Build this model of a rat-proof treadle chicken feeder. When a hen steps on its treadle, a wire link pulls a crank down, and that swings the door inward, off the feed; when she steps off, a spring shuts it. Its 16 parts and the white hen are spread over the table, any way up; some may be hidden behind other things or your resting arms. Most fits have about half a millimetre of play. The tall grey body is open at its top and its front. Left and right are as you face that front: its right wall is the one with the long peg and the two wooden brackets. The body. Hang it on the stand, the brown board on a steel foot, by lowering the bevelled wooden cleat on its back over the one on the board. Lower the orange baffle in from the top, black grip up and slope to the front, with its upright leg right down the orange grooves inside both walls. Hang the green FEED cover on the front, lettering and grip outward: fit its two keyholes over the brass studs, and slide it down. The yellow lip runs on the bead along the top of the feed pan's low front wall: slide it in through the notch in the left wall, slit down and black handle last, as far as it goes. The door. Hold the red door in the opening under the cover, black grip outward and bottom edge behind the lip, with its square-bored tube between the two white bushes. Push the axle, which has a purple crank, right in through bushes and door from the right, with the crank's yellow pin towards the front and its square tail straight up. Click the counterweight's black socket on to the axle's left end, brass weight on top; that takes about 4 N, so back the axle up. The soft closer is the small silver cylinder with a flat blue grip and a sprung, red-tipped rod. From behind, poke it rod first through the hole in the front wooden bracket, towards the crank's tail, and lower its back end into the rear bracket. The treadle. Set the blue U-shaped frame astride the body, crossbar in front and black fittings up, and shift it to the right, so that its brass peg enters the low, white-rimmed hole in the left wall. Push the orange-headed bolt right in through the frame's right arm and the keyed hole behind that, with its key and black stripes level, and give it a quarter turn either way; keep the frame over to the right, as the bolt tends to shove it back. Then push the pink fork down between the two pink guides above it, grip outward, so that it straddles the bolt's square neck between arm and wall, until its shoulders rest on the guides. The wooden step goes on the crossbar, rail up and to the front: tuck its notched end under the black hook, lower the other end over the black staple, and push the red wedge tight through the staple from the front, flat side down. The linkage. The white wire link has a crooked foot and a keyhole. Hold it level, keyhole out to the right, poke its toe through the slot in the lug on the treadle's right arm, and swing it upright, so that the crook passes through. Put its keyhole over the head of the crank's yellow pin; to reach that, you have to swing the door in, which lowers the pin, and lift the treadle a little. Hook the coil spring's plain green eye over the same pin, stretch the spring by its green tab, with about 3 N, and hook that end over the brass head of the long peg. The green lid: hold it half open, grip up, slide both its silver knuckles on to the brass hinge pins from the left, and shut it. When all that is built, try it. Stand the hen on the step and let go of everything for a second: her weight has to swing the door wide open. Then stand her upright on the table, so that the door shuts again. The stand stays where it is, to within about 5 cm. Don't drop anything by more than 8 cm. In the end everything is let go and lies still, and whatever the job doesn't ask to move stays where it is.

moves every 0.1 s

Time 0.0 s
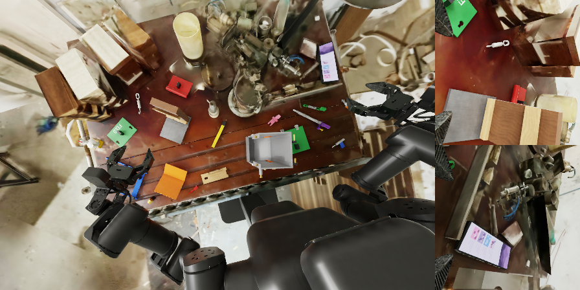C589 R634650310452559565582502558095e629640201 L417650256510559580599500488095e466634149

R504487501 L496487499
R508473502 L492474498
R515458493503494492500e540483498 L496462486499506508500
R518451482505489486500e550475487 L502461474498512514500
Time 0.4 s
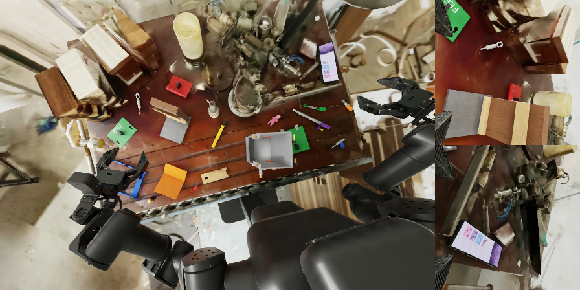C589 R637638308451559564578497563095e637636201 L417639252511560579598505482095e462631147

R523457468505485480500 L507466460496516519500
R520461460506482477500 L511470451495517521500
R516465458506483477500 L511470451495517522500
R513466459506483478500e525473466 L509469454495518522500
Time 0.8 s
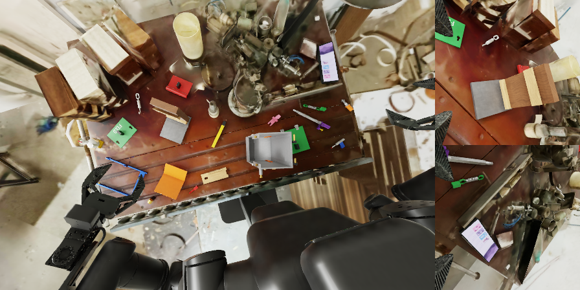C589 R643621293454568558554470578095e650628193 L422626234512568572584531456095e462623134

R508466464506482478500e526470468 L507468464495518522500e500473470
R507468466505483476500 L505467472495517522500e494470473
R499470475505483477500 L505468483495518523500
R495470483506482478500e520475492 L505467493495518523500
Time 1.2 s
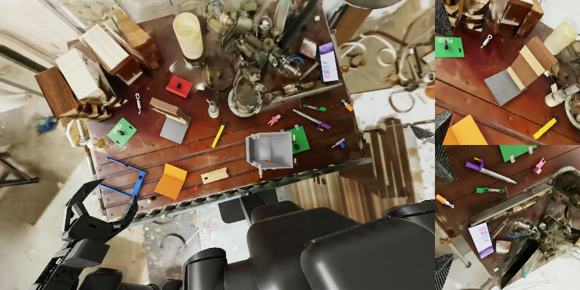C589 R643608281463576553519450584095e658619186 L425613225507576564556550434095e459613126

R491475494507481478500e523471493 L506470503496518522500e475467493
R492482500506482477500 L507473508496519522500e474462492
R493490503504486482500 L506484505495515517500
R495495505503489487500e514477495 L505489504496511513500
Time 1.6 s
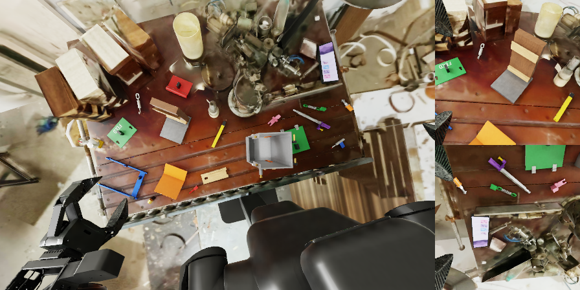C589 R640601281472580553485442580095e665610186 L428603227501581559524557421095e451603125

R498499503502494494500e509482491 L502495502498505507500e495485496
R501503499 Le500489494
R501501499
hold
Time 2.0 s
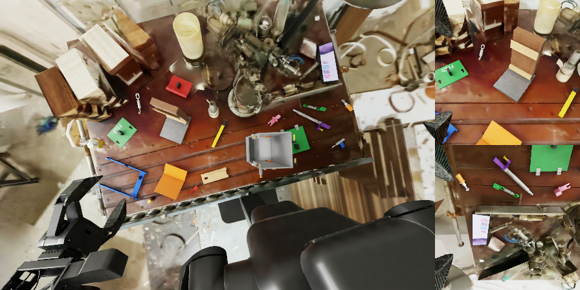C589 R640602281473581553480442579095e667607184 L428602228499582558520557420095e450599124

hold
hold
R498498504503497505500 L499498508
R496495508507494510500 L497495516499500499500
R492493515513491512500e492508491 L494496525496500499500e472470513
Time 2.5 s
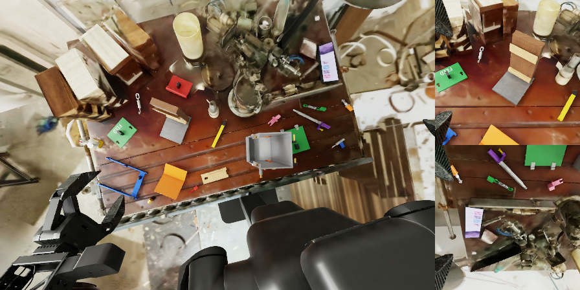C589 R638600284462573557480434572095e665609184 L427601232499582557520556420095e445596127

R488492520518489513500e491509492 L493497532495500499500e467464519
R485499522520489507500 L493500533493500498500
R481501526523489502500 L493501533493500498500
R476502526523491495500 L493502527494500499500
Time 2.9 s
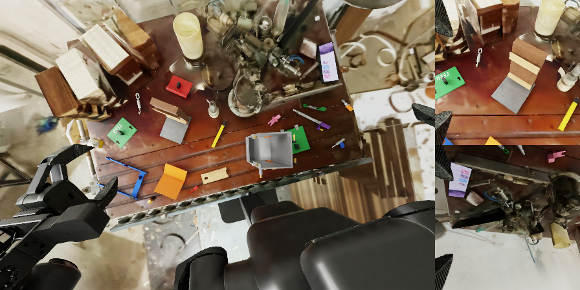C589 R631598294448551569474414544095e660615183 L424600245501586550521549415095e433584136

R475503525522494491500 L493503520495500499500
R476504519517497486500 L495503510
R479505515511501483500 L497502502
R488503508500506485500 L498501499
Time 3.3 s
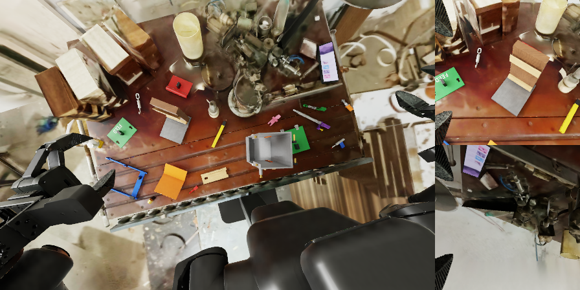C589 R624601301458547578456415528095e656621188 L423600249502588548521546414095e429580141

R496501504490510489500 L498501500e501494497
R502499501484510494500 L498501500e501493496
R505499500482509498500 L499501499
R510498501480509501500
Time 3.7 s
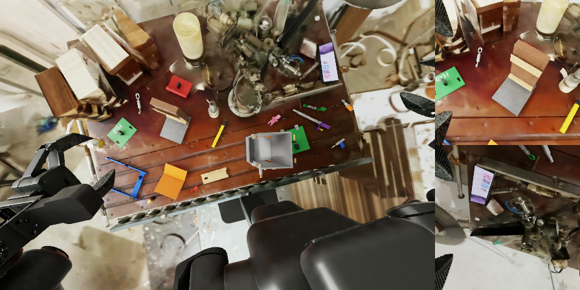C589 R626602301473568569458428555095e664613195 L423601249502588547521546414095e429579140

R511496502479510503500
R514494504479511505500
R515493503478511506500e527449525
R514494503483509505500e520456518
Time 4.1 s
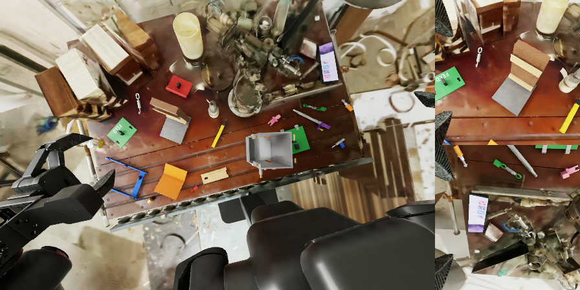C589 R632601302476584549474446580095e674599207 L423601249502588547521546414095e429578140

R513498502487507503500
R506500501493503502500
R502499502
hold
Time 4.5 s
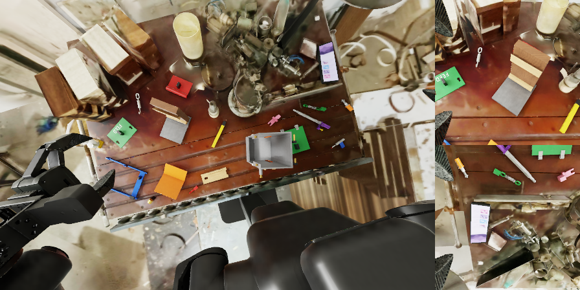C589 R635600303476587542479453586095e676593210 L423601249502588547521546414095e429579140

hold
hold
L514508498500506495460
L528516496500511490460
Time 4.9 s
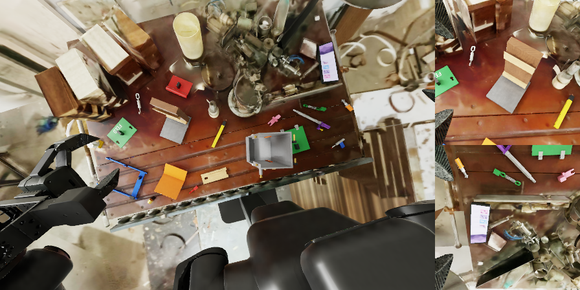C589 R635600303476588542479453586095e676592210 L427603249509588547518545413084e430579139

L541524493501515486465
L551528492501518483479
L555529490501519482494
L555528490501519482500
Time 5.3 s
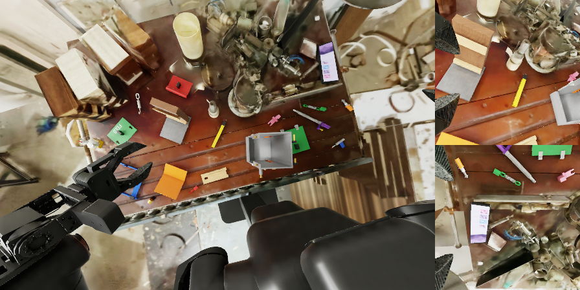C589 R635600303476588542479453586095e676592210 L449613246542580543505545411056e432583136

L556527489500518482500
L558527489499517483500
L559527489497516483500
L560526488496516482500
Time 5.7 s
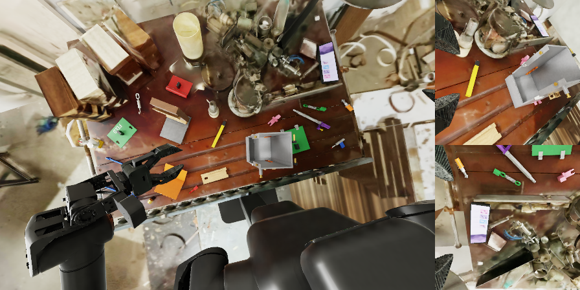C589 R635600303476588542479453586095e676592210 L473622243569566529495545411056e431584139

L559526487494513483500
L559526486492511484500e488499525
L560525486490510484500e486496531
L560524487489508484500
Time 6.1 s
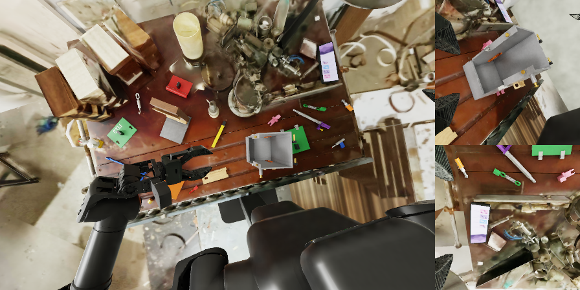C589 R635600303476588542479453586095e676592210 L498632239586549513492538408056e425582151

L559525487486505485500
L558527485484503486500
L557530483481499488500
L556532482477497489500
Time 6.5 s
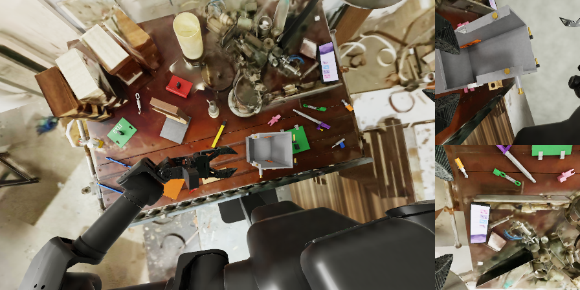C589 R635600303476588542479453586095e676592210 L522641237595531505500518402056e420575175

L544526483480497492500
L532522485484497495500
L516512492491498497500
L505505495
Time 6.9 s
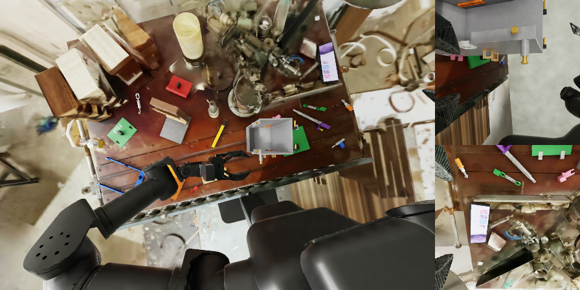C589 R635600303476588542479453586095e676592210 L533648233597525504504500400056e421576191

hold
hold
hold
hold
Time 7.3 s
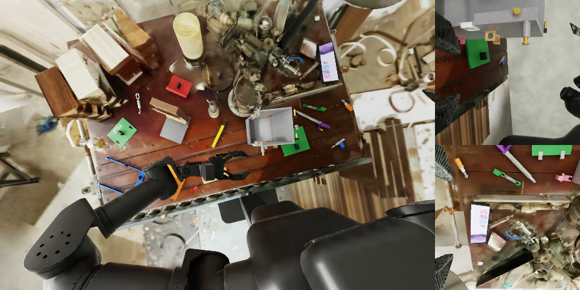C589 R635600303476588542479453586095e676592210 L533648233597525504504500400056e421576191

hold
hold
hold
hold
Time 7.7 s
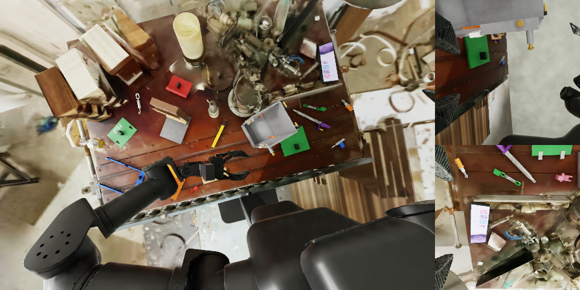C589 R635600303476588542479453586095e676592210 L533648233597525504504500400056e421576191

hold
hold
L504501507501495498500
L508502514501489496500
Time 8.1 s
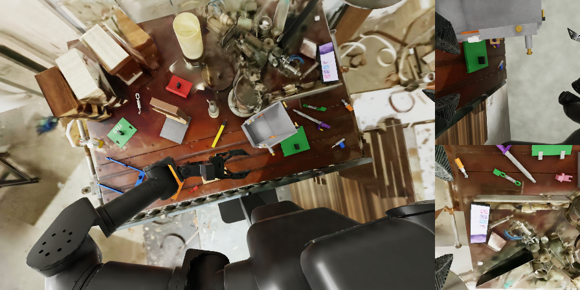C589 R635600303476588542479453586095e676592210 L534647236597523509510501400056e422577191

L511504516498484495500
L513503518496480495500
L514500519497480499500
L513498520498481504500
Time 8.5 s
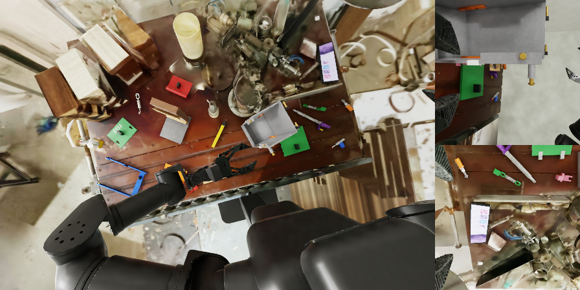C589 R635600303476588542479453586095e676592210 L538649245591522536538497407056e422581192

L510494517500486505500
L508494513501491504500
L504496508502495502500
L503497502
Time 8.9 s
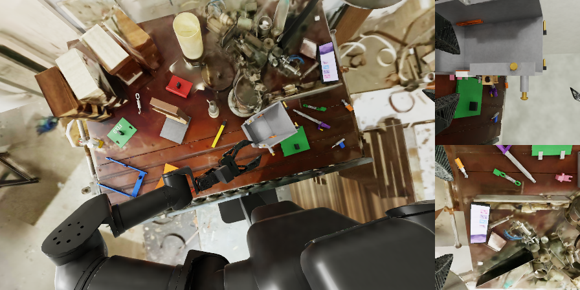C589 R635600303476588542479453586095e676592210 L541648250585525547549500413056e422581192

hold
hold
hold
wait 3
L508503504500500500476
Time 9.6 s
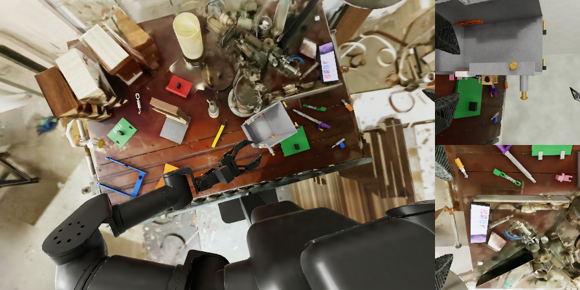C589 R635600303476588542479453586095e676592210 L541648250584525547549500413054e423581194

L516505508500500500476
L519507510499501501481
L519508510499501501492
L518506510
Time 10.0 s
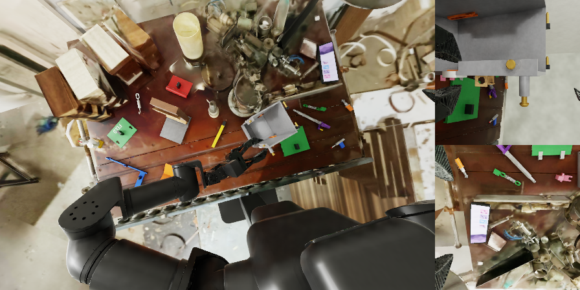C589 R635600303476588542479453586095e676592210 L549650254584526547548500412033e426584204

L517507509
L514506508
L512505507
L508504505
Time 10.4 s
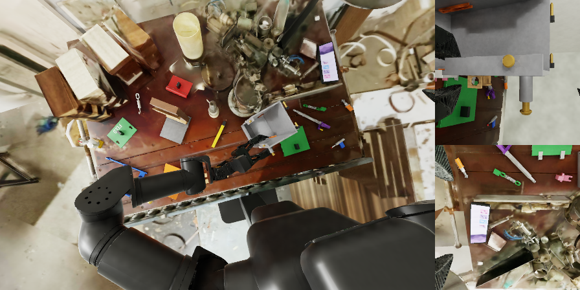C589 R635600303476588542479453586095e676592210 L554651257585526546548500412032e430587211

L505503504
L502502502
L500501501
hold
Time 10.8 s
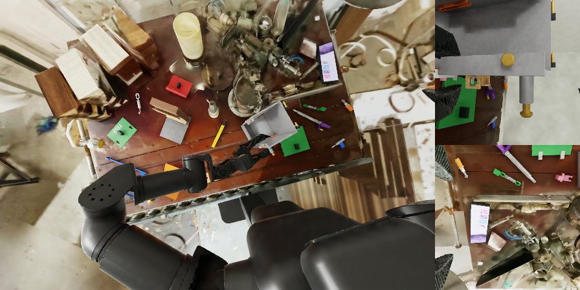C589 R635600303476588542479453586095e676592210 L555652258585526547548500412032e431587212

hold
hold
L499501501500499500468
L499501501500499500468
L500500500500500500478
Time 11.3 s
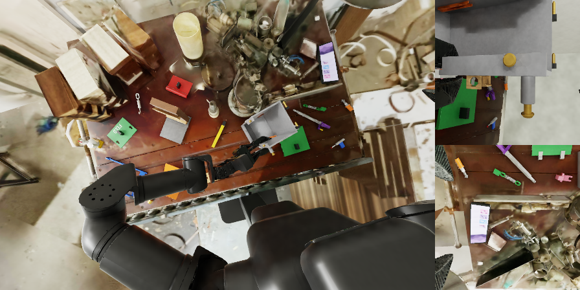C589 R635600303476588542479453586095e676593210 L555652258584526547549500413008e431587212

L500500500500500500493
L500500500500500500493
L500500500500500500493
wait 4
R489499500502500504500 L500491500
R478498500504499508500 L500482500
R467497500506497513500 L489475493501496499493
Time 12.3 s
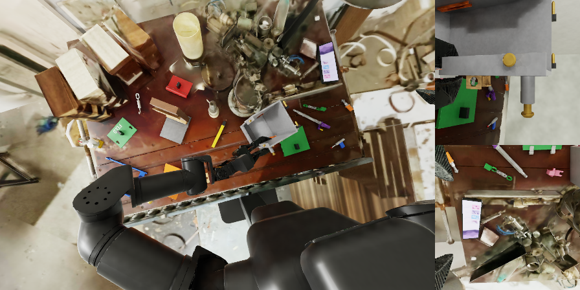C589 R628600303469584545481448583095e675595209 L554650257583528548550500414008e429586209

R461497500507497516500e496512487 L479471486502492498493
R460497501507497517500e495512487 L465482485501489499493
R462500500505496516500 L457490489501490499493
R461500501504495517500 L455495494500491499493
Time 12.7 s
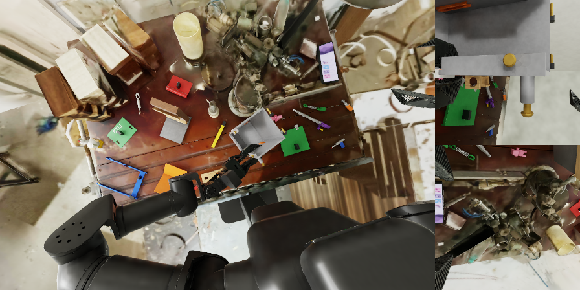C589 R612598303447569549491437577095e673601205 L540645251577527558561500420009e422582188

R460498503505495517500 L454495500501491499493
R459498504504494517500 L459493501502493499493
R458498503503493517500 L463491501502494499493
R459498505502493516500 L462490502502494499493
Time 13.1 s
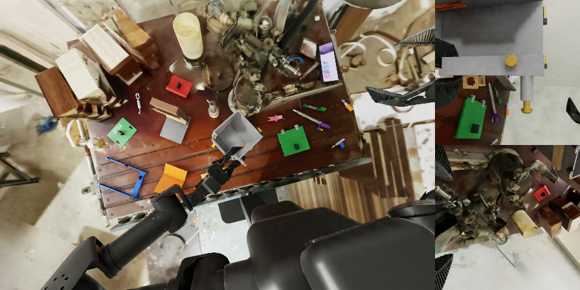C589 R595597305428551547500432573095e669608206 L523645249571527565568499426008e422579162

R458498506501492516500 L461490502502494500493
R456498507500491516500e490514518 L457490503502493500493
R455498508499490515500e489513523 L453489504502493500493
R456497507499489513500 L449490503502493500493
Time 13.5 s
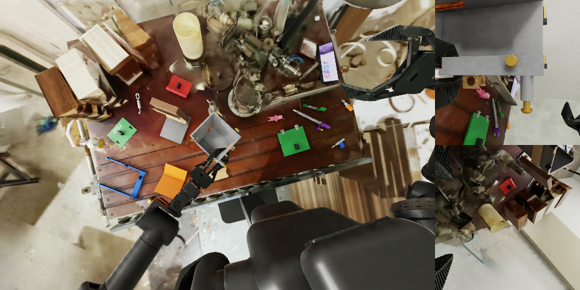C589 R577596307413533536505433574095e665612213 L505643249565528570573499432008e430578140

R458497507498489511500 L448490502502492500493
R462498506498491508500 L447491502502492500493
R466498506498492506500 L448491503502493500493
R469497505498491504500 L448492506502493500493
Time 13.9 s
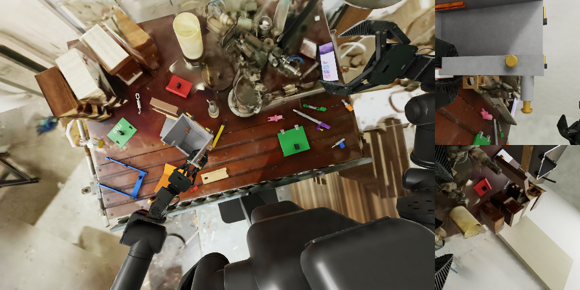C589 R562596309406525522502437577095e662613225 L484641249558527577580499440008e437576129

R470496505498492503500 L448493507502492500493
R470496504498492502500 L448494510502492501493e509507490
R469496504498492501500 L449494514502491501493e506510494
R465496504498491499500 L454494526503489501493
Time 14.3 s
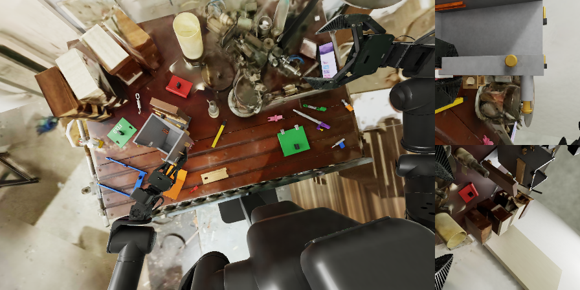C589 R549596310403524510493440580095e656613237 L463642252547528584587499451008e439578126

R462496504499491498500 L461496533503488501493
R457495505500491496500e465502540 L483498531502490500493
R453495504500490494500e460499542 L501499525502493500493
R448493503502490492500 L509496514502498500493
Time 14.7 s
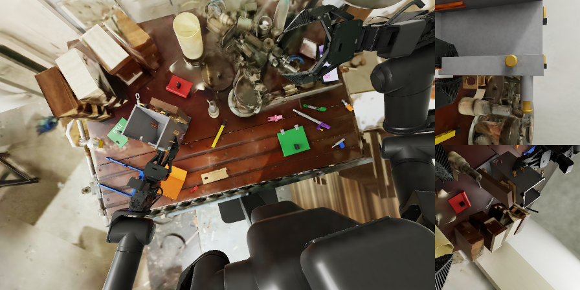C589 R532597311405532497478442579095e642612252 L456643262535528589593499464008e436580131

R447494503504491490500 L506493506
R447495503506492488500 L502494503
R448496503508493486500 L501494503
R451496502510494486500 L501493503
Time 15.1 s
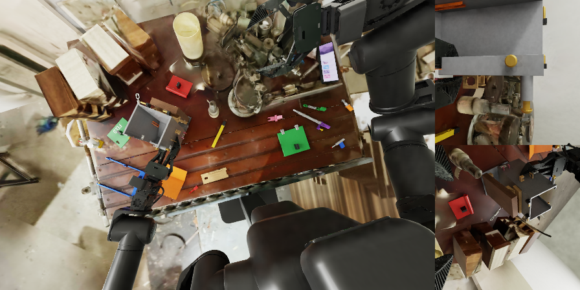C589 R513598313414550491459442570095e626604267 L457644262535528589593499464008e436580131

R453496502511495486500 L501493503
R457499503512496486500e456476521 L501493503
R459499503513497487500e457477516 L501493503
R461501503513498488500 L501493503
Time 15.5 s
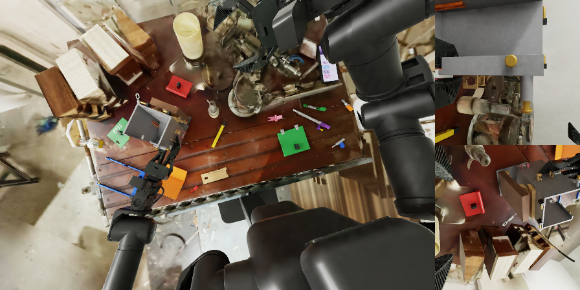C589 R496599315426567499445440558095e609595274 L457643262535528589593500463008e436581131

R463502504514498488500 L501494503
R465502505514499488500 L501496502
R467502505514499489500 L500498501
R474502503512499491500 L500498501
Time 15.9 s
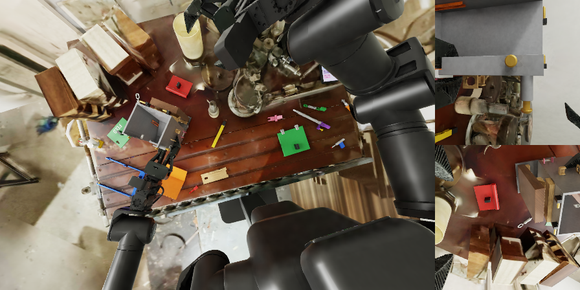C589 R484601317438577512434440546095e597586277 L457642263535527590593500463008e436581131

R480502503509500494500 L500498501
R489500501505500497500e493487502 L500498501
R496499500e500491502 L500498501
R501498502
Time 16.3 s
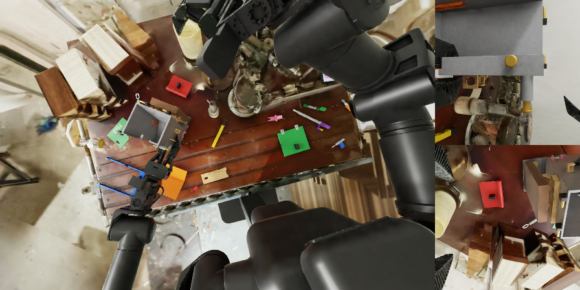C589 R480601317441579517432440542095e593581277 L457642263535527590593500463008e436581131

hold
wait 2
L501498500503500499493
L501495501506500498493
L500498500506500497493
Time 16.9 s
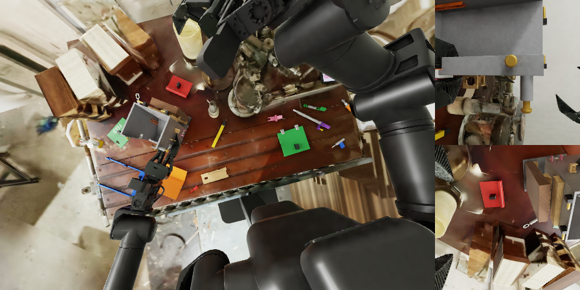C589 R480601318441579517432440542095e593581277 L457640264536520591593501463008e436582132

L500498500506500497493
L501500500503500499493
L501503499
L500503499
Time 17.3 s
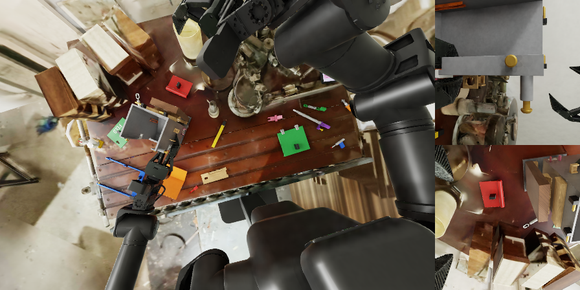C589 R480601318441579517432440542095e593581277 L458639264536515592593501463008e435584133

L500503499
L499502499
L499502499
L499502500
L499502500
L500503501
L501504503
L501504504
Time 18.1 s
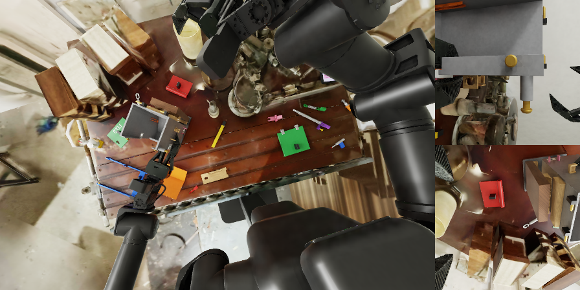C589 R480601318441579517432440542095e593581277 L458639265536515592593501463008e435584134

L501504504
L501504504
L501504503
L500506502
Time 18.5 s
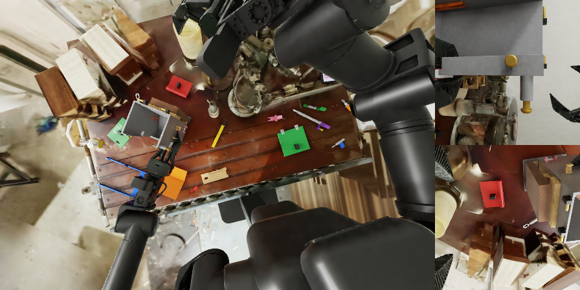C589 R480601318441579517432440542095e593581277 L459640266537515592593501463008e434584135

L499508501
L499507500
L500506500
L500507500
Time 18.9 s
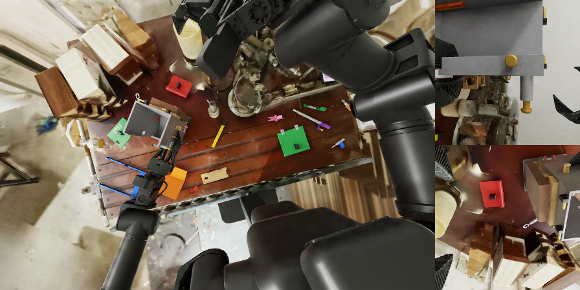C589 R480601318441579517432440542095e593581277 L459642267536516592593501463008e433585137

L500508500
L500508500
L500507499
L499507499
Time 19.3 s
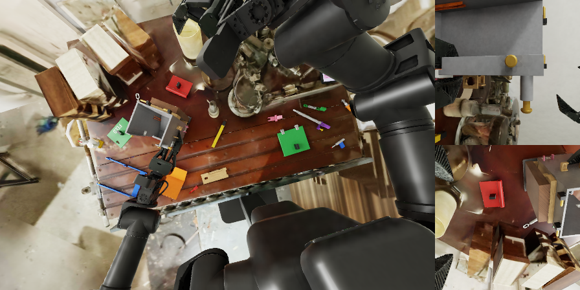C589 R480601318441579517432440542095e593581277 L459644267536516592593501463008e432586138

L499507499
L499507500
L500507500
L500505500
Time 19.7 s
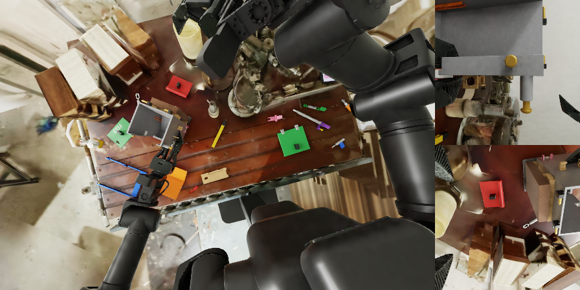C589 R480601318441579517432440542095e593581277 L459645267536516592593501463008e432587139

L499505499
L499506499
L499505499
L499503499
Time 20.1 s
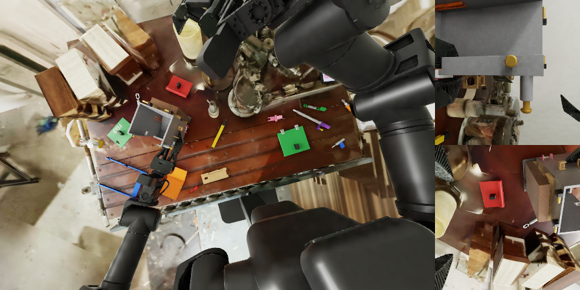C589 R480601318441579517432440542095e593581277 L459646267536515592593501463008e431587140

L499503499
L499503499
L499503499
L499503499
L499503499
L499503499
L499502499
L500502499
L500502499
L500502499
L500502499
L500502499
L500502499
L499502499
L499502499
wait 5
L500501500500500500520
L500501500500500500520
L500501500500500500517
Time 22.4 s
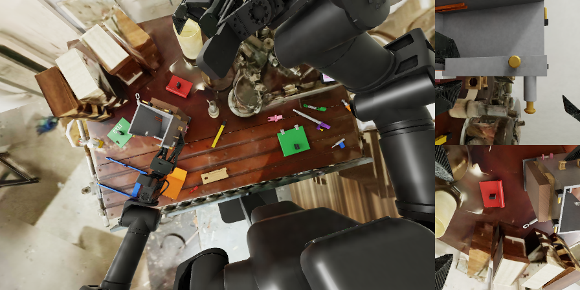C589 R480601318441579517432440542095e593581277 L458647267536516592593501463023e431587140

L501499501500500500507
L502498501
L502498501
L502499501
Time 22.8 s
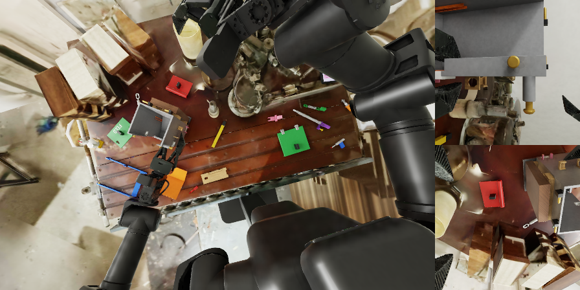C589 R480601318441579517432440542095e593581277 L458647267536516592593501463026e431587140

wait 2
L501499501
L501499501
L502499501
L502499501
L501499501
L502498501
L502498500
L502499500
L501500500
hold
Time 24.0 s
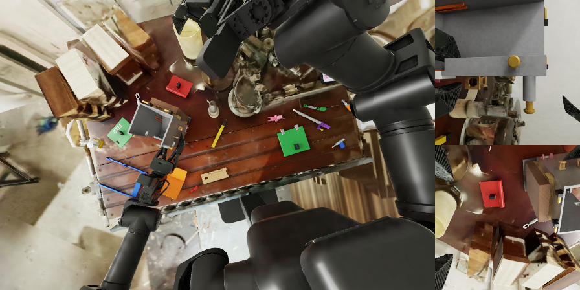C589 R480601318441579517432440542095e593581277 L458647267536516592593501464026e432587140

hold
L502499501
L502499501
L501499500
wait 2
L497497492501500500529
L494496483501500500529
